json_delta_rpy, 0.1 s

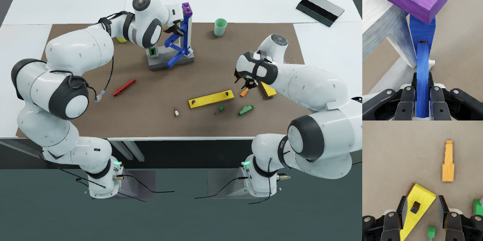R 393 -311 89, 7 17 -98, -71 -68 -17, 44. L 579 10 261, 44 -36 -82, -64 -77 -1, 17. Camera -226 3 1034, 40 0 -92, -1 -100 0

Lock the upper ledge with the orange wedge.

{"right": {"position": {"x": -1.5, "y": -3.7, "z": -2.5}, "rotation": {"roll": -1.1, "pitch": 0.3, "yaw": 0.5}, "grip": 0.50}, "left": {"grip": 0.00}}
